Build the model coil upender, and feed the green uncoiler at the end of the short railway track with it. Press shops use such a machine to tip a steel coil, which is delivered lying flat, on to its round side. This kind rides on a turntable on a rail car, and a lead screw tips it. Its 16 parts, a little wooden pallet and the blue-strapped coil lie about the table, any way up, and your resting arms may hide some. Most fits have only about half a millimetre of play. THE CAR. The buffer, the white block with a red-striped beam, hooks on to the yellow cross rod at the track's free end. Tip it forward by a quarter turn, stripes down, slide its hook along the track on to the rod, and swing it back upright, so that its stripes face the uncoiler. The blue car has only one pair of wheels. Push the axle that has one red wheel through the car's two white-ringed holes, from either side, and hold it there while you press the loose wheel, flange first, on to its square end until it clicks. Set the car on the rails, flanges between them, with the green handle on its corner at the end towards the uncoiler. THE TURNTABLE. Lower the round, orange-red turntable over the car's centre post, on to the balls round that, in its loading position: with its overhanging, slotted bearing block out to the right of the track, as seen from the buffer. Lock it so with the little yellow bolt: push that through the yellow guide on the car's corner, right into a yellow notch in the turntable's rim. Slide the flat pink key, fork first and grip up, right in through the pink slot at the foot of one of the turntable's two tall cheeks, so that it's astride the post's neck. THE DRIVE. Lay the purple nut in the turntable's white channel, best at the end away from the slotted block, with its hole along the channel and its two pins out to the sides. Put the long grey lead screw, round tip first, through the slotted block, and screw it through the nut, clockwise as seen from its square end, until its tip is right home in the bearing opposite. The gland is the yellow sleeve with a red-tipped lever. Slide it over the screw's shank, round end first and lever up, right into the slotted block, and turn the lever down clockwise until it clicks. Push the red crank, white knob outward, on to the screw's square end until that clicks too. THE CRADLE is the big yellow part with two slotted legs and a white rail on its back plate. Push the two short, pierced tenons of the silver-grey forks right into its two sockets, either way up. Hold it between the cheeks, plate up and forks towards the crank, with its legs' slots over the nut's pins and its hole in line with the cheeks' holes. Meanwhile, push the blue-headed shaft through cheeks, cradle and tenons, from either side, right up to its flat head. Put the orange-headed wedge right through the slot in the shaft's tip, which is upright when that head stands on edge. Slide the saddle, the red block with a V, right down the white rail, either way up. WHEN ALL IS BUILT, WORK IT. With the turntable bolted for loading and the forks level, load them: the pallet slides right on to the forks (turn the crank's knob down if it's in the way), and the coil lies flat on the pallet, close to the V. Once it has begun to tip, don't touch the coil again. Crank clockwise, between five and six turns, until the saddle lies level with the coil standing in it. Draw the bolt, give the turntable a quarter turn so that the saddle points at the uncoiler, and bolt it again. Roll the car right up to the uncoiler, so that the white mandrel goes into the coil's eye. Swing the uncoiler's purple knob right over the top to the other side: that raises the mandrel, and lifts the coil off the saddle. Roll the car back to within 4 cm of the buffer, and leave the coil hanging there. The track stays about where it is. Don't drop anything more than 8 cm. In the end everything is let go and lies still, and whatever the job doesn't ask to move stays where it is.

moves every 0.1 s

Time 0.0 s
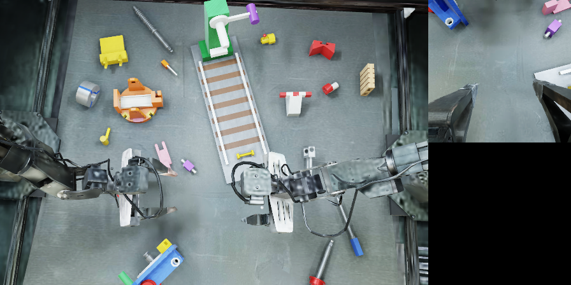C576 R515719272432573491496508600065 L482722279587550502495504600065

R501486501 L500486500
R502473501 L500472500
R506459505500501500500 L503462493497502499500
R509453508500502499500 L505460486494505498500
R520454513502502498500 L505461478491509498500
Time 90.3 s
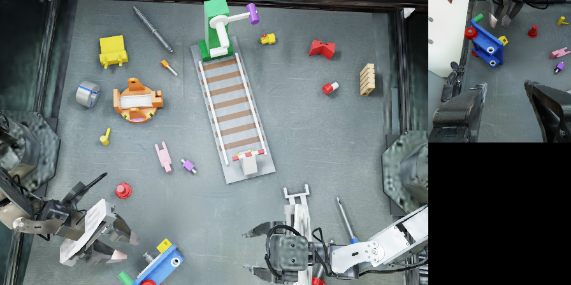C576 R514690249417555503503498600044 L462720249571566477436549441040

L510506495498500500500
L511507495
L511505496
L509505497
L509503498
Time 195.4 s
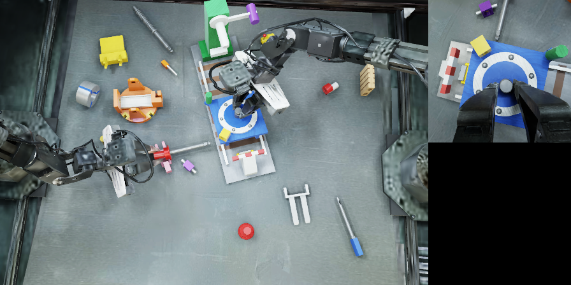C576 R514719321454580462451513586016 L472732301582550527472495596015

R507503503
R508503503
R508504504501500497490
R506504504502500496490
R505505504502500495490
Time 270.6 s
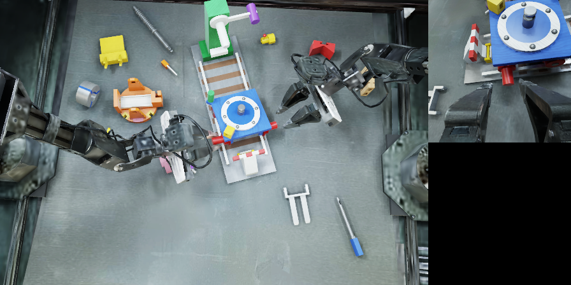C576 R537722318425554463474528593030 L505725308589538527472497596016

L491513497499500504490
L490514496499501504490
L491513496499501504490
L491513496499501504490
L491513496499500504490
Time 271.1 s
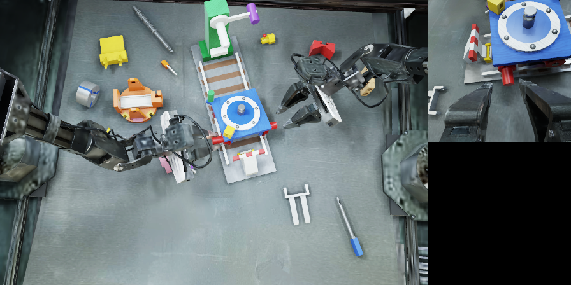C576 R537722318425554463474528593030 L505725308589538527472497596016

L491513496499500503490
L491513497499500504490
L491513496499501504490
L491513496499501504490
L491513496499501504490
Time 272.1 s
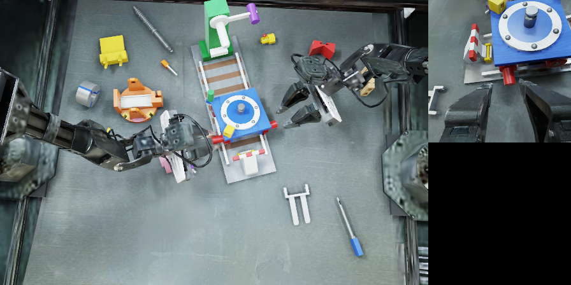C576 R537722318425554463474528593030 L505725308589538528472497596016

L491513495499501504490
L491513495499501504490
L491513496499500504490
L491513496499500504490
L491513495499500504490
L492512495499501504490
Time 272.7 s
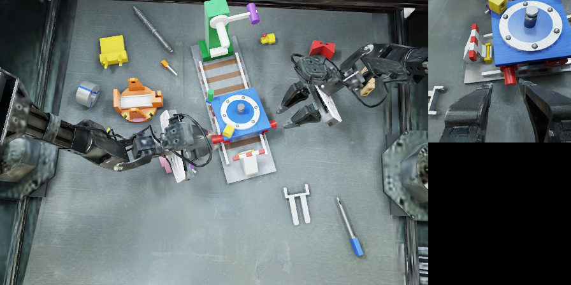C576 R537722318425554463474528593030 L504726309588538528471497596016

L491512495500501504490
L492512495499501503490
L492512495499501503490
L492512495499501504490
L492512495499501504490
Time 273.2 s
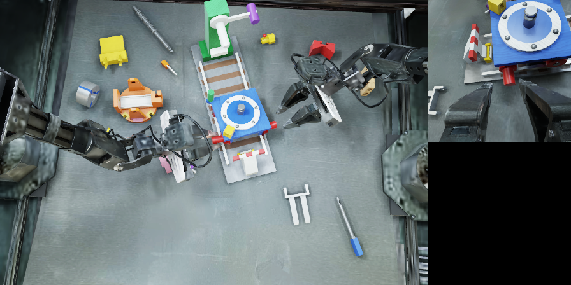C576 R537722318425554463474528593030 L505726308588538527472497596016

L492512495499501503490
L492512496499500503490
L491512496499500504490
L491513495499500504490
L492512495499501503490
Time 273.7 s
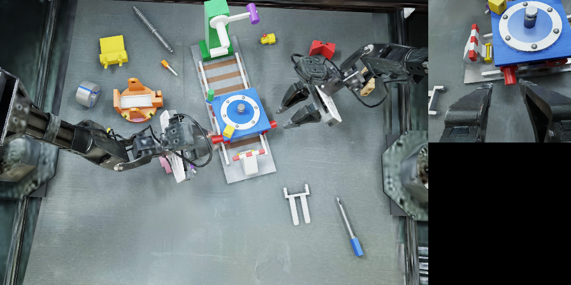C576 R537722318425554463474528593030 L504726309588538528471497596016

L492512495499501503490
L492512495499501503490
L491513496499501504490
L491513495499501504490
L491513495499501504490
L491513495499501504490
L492512495499501504490
L491512495500501504490
L492512495499501503490
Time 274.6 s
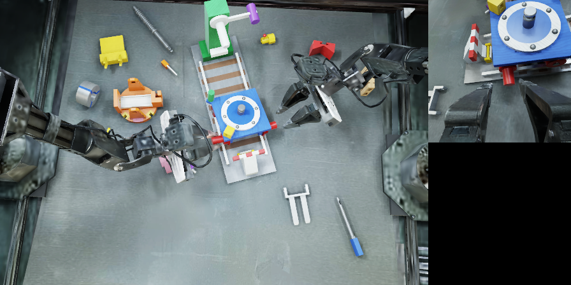C576 R537722318425554463474528593030 L505726308588538527472497596016

L492512496499500503490
L491512496499500504490
L491512496499500504490
L492512495499501504490
L492511495500501503490
L492511495500501503490
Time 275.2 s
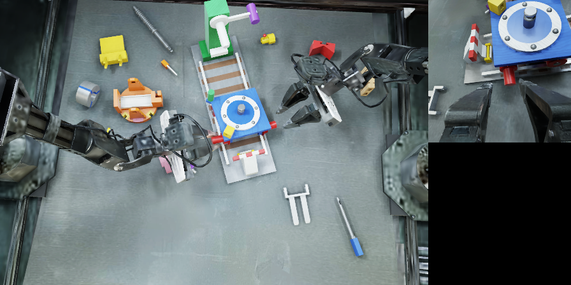C576 R537722318425554463474528593030 L504726308588538528471497596016

L491512495500501503490
L492512495499501504490
L491513495499501504490
L491513495499501504490
L492512495499501503490
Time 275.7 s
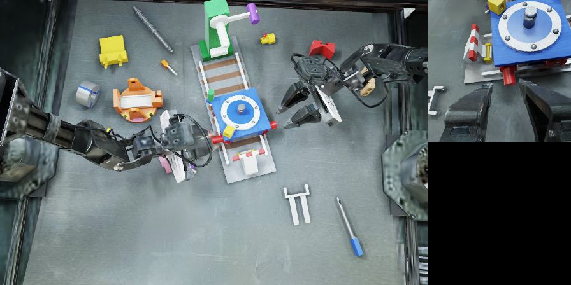C576 R537722318425554463474528593030 L505726308588538528471497596016

L492512495499501503490
L492512495500501504490
L491512495500501504490
L491513495499501504490
L492512495499501503490
L492512495499501503490
L491513495499501504490
L491513495499500504490
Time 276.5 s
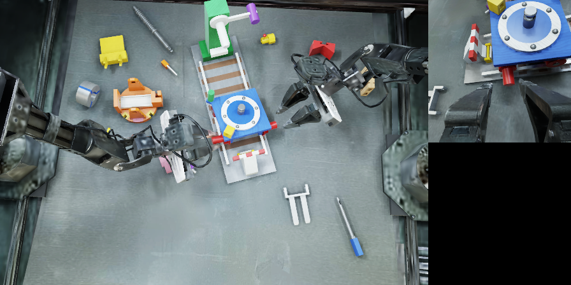C576 R537722318425554463474528593030 L505726308588538528472497596016

L491512496499500504490
L491512496499500504490
L492512495500501503490
L492512495499501503490
L492512495499501503490
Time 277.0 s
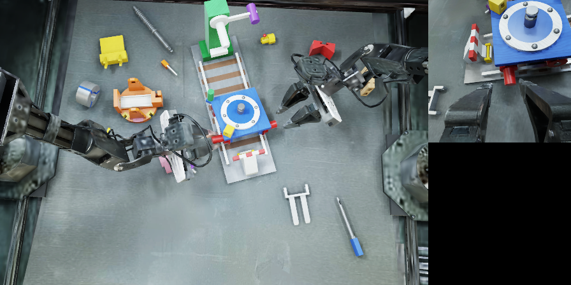C576 R537722318425554463474528593030 L505726309588538528471497596016

L492512495499501504490
L491513495499501504490
L491513494499501504490
L492512495499501503490
L492512495499501503490
L491513495500501504490
L491512495500501504490
L491512495499501504490
L492512495499501504490
L492512496499501503490
L492511496499500503490
L492512496500500503490
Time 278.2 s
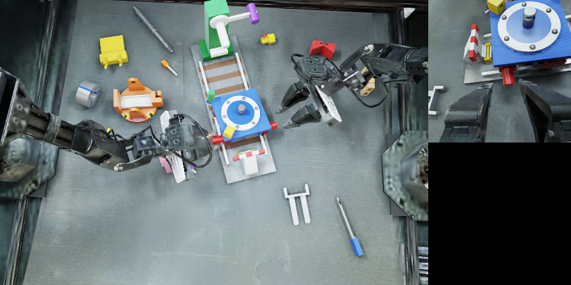C576 R537722318425554463474528593030 L505726308588538528471497596016

L491512495500501504490
L491512496499501504490
L492512495499501504490
L491512494499501503490
L490513494499501503490
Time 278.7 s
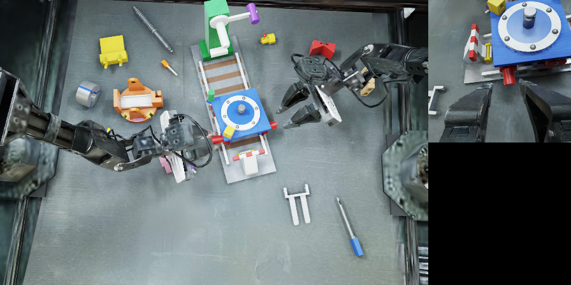C576 R537722318425554463474528593030 L504726308588538528471497596016

L489514493500501503490
L487516493499501504490
L488516492499501504490
L489515492499501504490
L489515492499501504490
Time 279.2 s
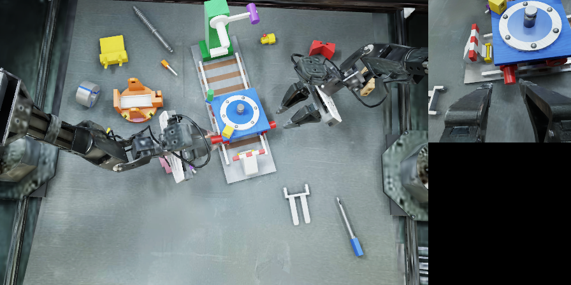C576 R537722318425554463474528593030 L504726309589537528471496596016

L490514491499501504490
L489514493499501504490
L489514493499501504490
L490514493499501504490
L490514492499501504490
L490515493499501505490
L490514493499501505490
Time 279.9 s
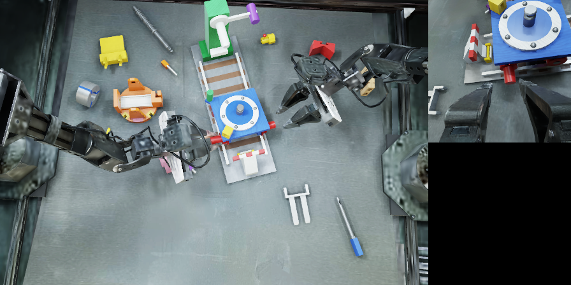C576 R537722318425554463474528593030 L504726308588537528471496596016

L490514492499502504490
L490514493499501504490
L490513493499501504490
L490513494499501504490
L491513493499501504490
L491513493499501504490
L490513494499501504490
L491513493499501504490
L491513494499501504490
L490513494499501504490
L491513493499501504490
L491513493499501504490
L491513493499501504490
L491513493499501504490
L490514493499501504490
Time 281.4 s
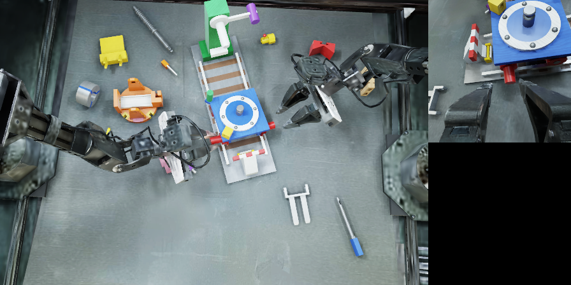C576 R537722318425554463474528593030 L504726308588537528471496596016

L490514493499503503490
L491515493499504502490
L490517494500504502490
L489517498500503502490
L489517498500504502490
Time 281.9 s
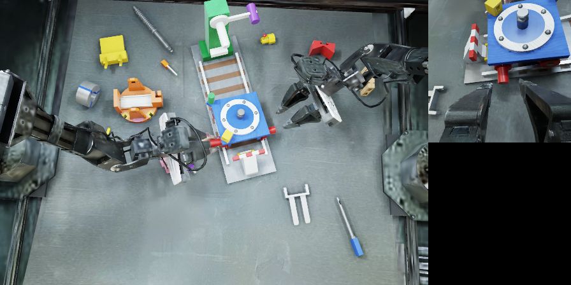C576 R537722318425554463474528593030 L504728307590535524475496597016

L489516498500504501490
L490515497500503502490
L491513497499501503490
L492511496499501503490
L492511496499501503490
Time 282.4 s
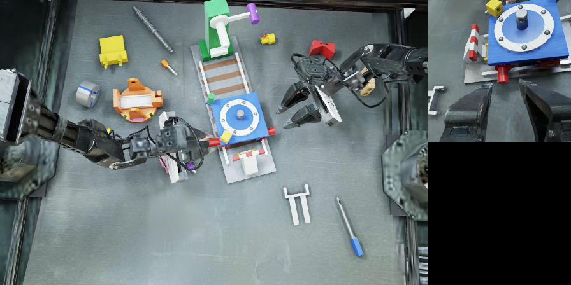C576 R537722318425554463474528593030 L503729307591534523477496597016

L491512496499501503490
L491512497499500503490
L492511497499500503490
L492511496499501504490
L492511496499501504490
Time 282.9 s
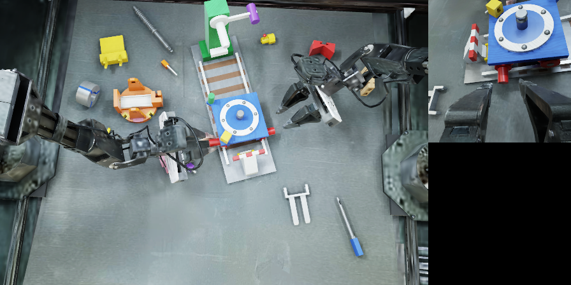C576 R537722318425554463474528593030 L503729308591534522478496597016

L491512496499500504490
L492511496499500503490
L492510496499500503490
L492510496499500503490
L492511496499501503490
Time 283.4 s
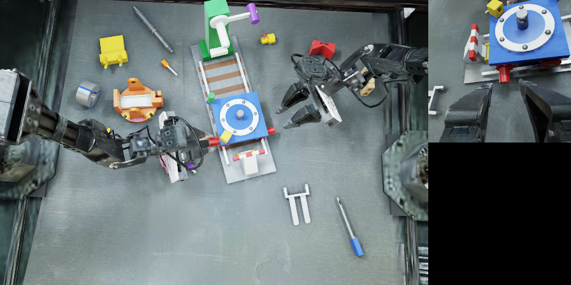C576 R537722318425554463474528593030 L503729308591534523477496597016

L492510495499501503490
L492510495499501503490
L492510496499500503490
L492511496499500503490
L492511495499501503490
L491511495499501503490
L492511495499501504490
L492511495499501504490
